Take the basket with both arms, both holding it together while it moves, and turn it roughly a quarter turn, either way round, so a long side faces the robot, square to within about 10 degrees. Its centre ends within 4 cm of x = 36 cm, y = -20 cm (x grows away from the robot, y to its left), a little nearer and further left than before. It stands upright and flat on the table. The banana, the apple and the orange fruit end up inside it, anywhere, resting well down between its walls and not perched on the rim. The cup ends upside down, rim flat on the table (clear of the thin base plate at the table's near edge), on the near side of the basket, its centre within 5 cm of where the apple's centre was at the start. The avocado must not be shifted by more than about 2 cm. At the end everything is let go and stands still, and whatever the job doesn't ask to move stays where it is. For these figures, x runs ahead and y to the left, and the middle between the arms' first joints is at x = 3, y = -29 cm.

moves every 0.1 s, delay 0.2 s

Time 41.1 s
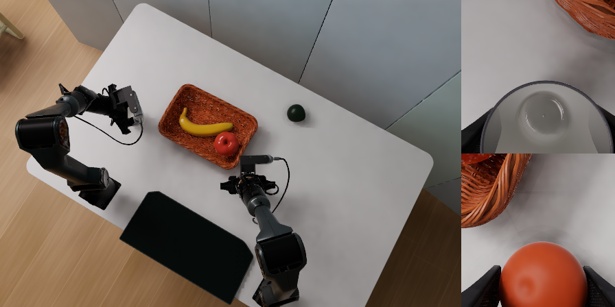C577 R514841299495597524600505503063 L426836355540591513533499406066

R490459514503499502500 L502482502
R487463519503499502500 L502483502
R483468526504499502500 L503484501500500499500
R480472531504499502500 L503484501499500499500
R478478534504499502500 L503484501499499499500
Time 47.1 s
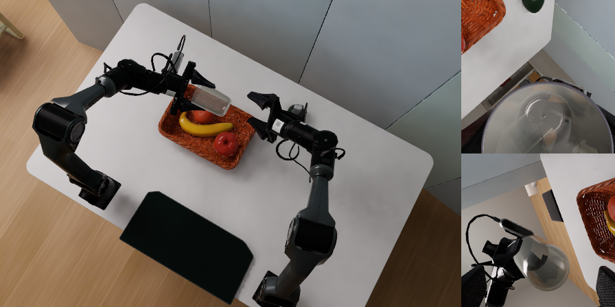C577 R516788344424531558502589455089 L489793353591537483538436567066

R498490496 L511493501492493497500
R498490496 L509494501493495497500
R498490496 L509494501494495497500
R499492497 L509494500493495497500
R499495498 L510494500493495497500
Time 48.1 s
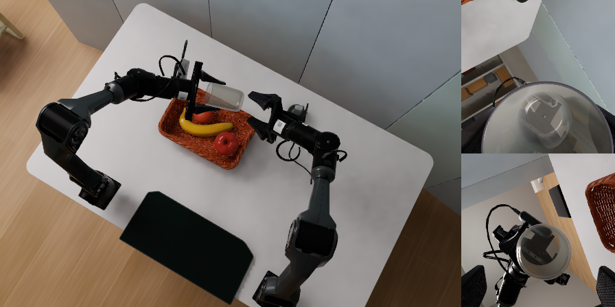C577 R516784342423528557499589455089 L497791353595529493521452585066

L501495500
L501495500
L501495500
L501495500
L501496500
L501496500
L501497501
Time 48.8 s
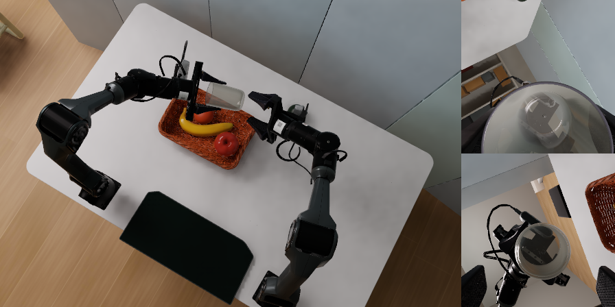C577 R516784342423528557499589455089 L497791353596529493520453586066

L500497501
L500497500
L500498500
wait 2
R493502505
R486504510
R483506514
R481507516
R485507515
R488507514
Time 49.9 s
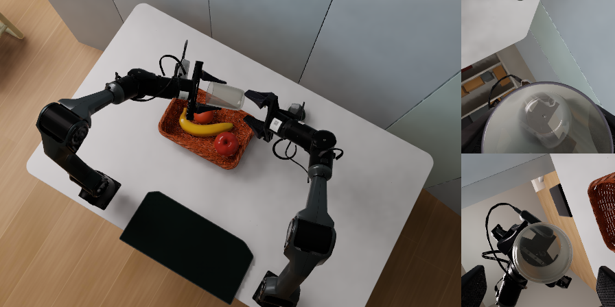C577 R512785344422527557499590455089 L498791353596528494520453586066

R490506512
R491506512
R491505511
R491505511
R493505509
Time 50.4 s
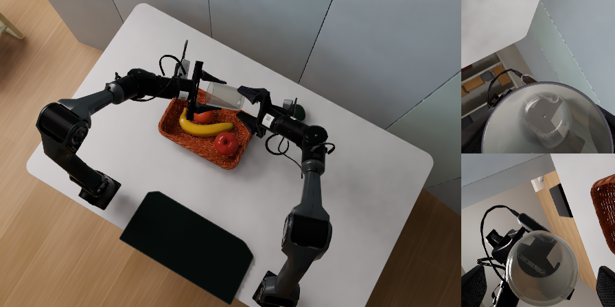C577 R508786347423527557499589455089 L498790353596528493520453586066

R493504508500501500495
R494504508500501500495
R495504507500501499491
R497504506500500499491
R498503505500500499491
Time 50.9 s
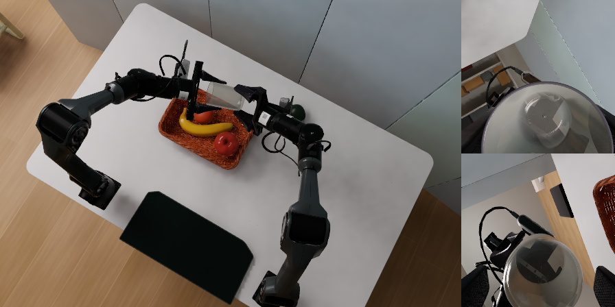C577 R506787349423527557498589455085 L498790353596528493520453586066

R498503505500500499491
R498503504500500499491
R498504504500500499491
R498504503500500499491
R498502502500500499491
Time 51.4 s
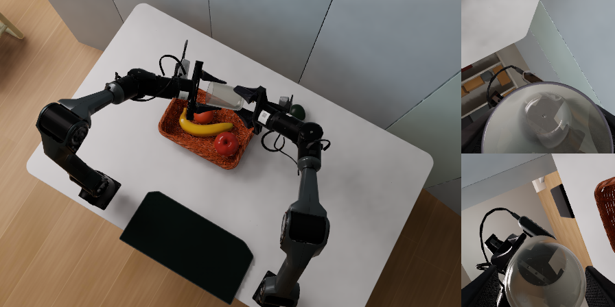C577 R506787350423527557498589455066 L498790353596528494520452586066

R499501501501500499491
R500501501500501499495
R500501501500500499495
R500501501500500499495 L500500499500500500530
R500501500500500500506 L501501499500500500530
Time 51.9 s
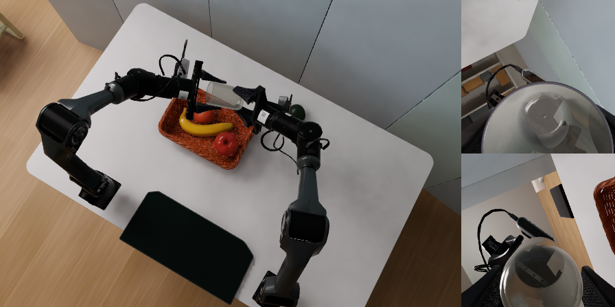C577 R505788350423527557498589455062 L498790353596528494520452586066

L501501499500500500518
hold
hold
hold
hold
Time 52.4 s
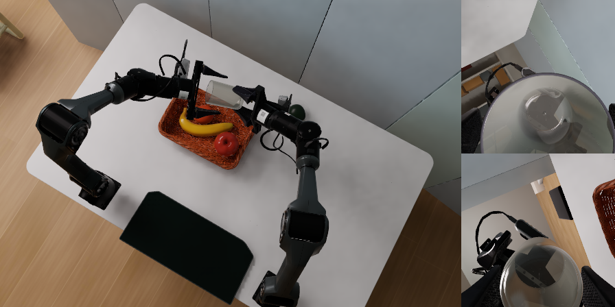C577 R505788351423528558499589455062 L498790353596528494519452585095

R511499494500499499500 L487499501
R521499489501499498500 L475495501
R520504481501497493500 L466493502
R515507476502496488500 L462494501
R503511471502493484500 L462494500
R494514468502491481500 L462495500
R490517467503491479500 L474498499
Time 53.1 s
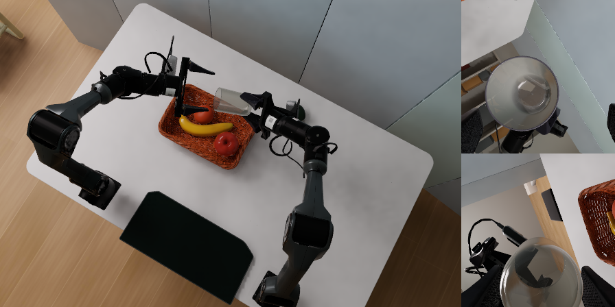C577 R511790345424534555507589455062 L488786354596527495518451585095

R487519468503490477500 L486501498
R487520469503491477500 L495503497
R487520469503491476500 L497503498
R488520469504491476500 L497503499
R489521469504491476500 L497503499
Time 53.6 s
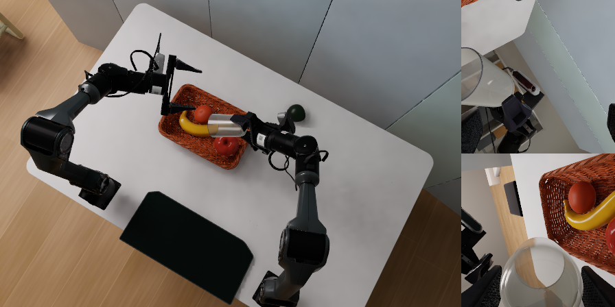C577 R506797332428553545537584460062 L481784354596526494519451585095

R489520470504491477500 L497503499
R490520470504492477500 L498502499
R490520471504492477500
R491519472504493477500
R491519472504493477500
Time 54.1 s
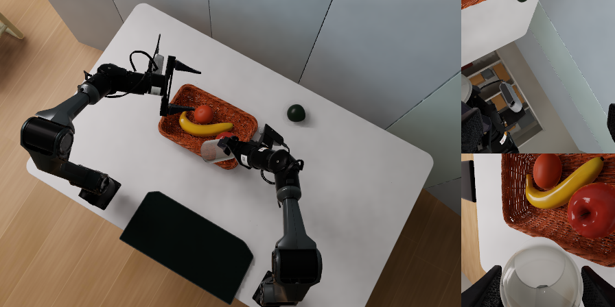C577 R500806317441572537567569472062 L480785354596527494519452586095

R491519473505493477500
R491518473505493477500
R491517474505493478500
R491516474505493478500
R491516475506492478500
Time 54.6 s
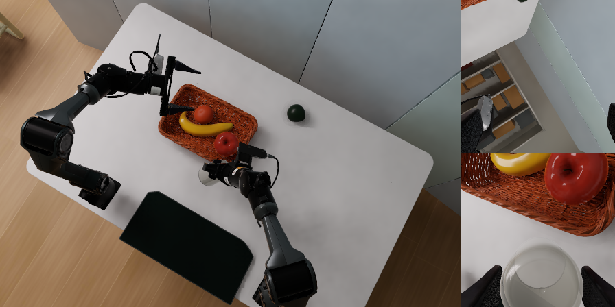C577 R494815303462587531588544485062 L480785354596527494519452586095

R490516476506492479500
R489516477506492480500
R490517480506494483500
R493520482504495485500
R497518488502497489500
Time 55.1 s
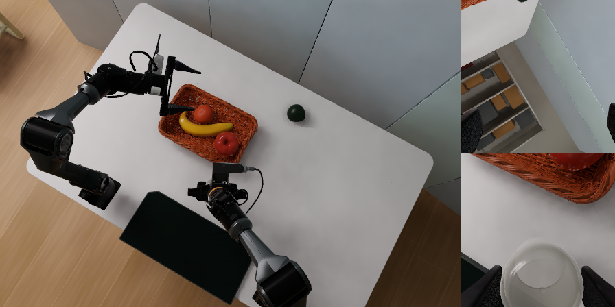C577 R490822291486593533599516499062 L480785354596527494519452586095

R498516492501498493500
R499515495501498495500
R499515495501498496500
R498513497502498497500
R497511499
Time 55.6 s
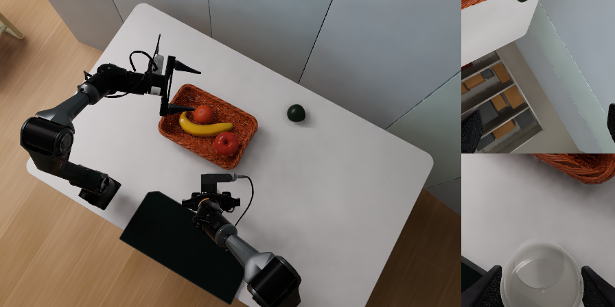C577 R488829286497594534600502503062 L480785354596527494519452586095

R496510501
R497510501
R497510501
R497508501
R497506501
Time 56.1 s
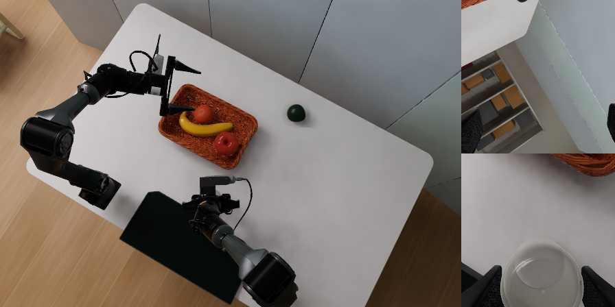C577 R489833285499594535600500504062 L480785354596527494519452586095

R497504500500499501526
R498504500500499500526
R498503500500499500516
R498503500
R498502500
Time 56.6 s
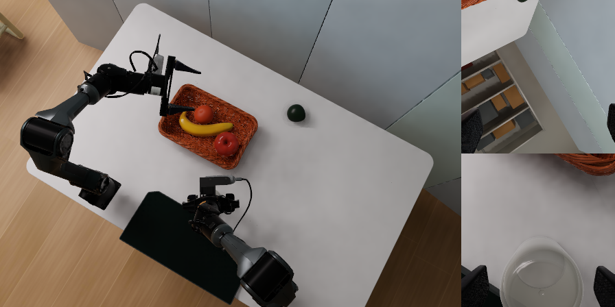C577 R488834286499594535600499504086 L480785354596527494519452586095

hold
hold
hold
hold
hold
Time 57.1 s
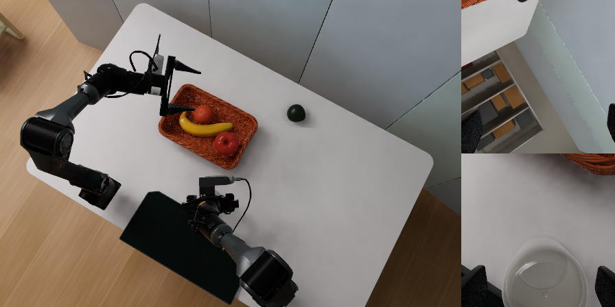C577 R488835286498593535600500505087 L480785354596527494519452586095

hold
R500485500
R500471500
R500458500
R500451500
R500466499
R500481498
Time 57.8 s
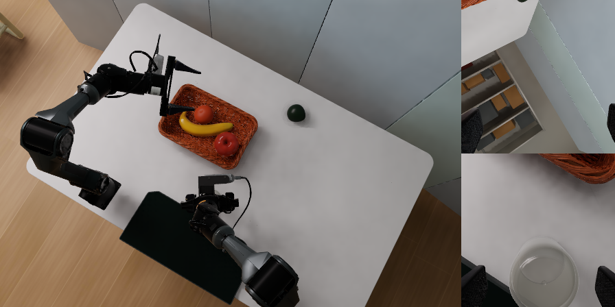C577 R488827286498593536600500505087 L480785354596527494519452586095

R499491499
R498493500
R498493500
R498493500
R498494500
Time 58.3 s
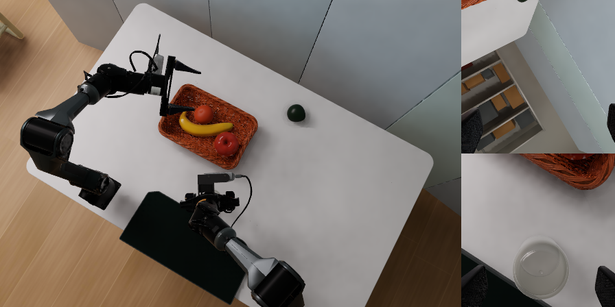C577 R488822286499594535600499505087 L480785354596527494519452586095

R499496500
hold
hold
hold
hold
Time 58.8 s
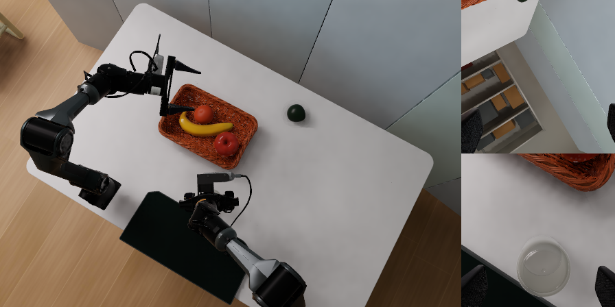C577 R488820286498593535600500505087 L480785354596527494519452586095

hold
hold
hold
hold
hold
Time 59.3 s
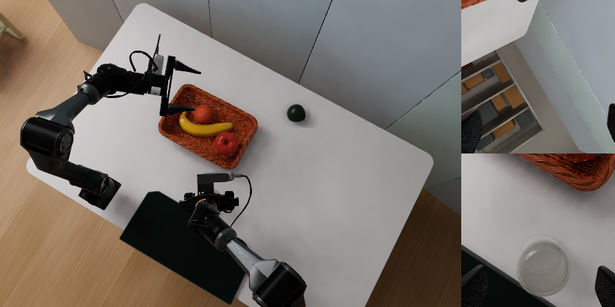C577 R488820286498593535600500505087 L480785354596527494519452586095

hold
hold
hold
hold
hold
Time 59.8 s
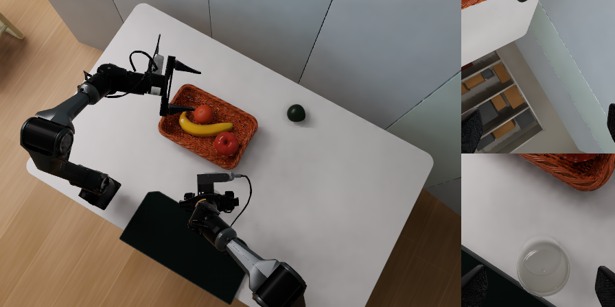C577 R488820286498593535600500505087 L480785354596527494519452586095

done
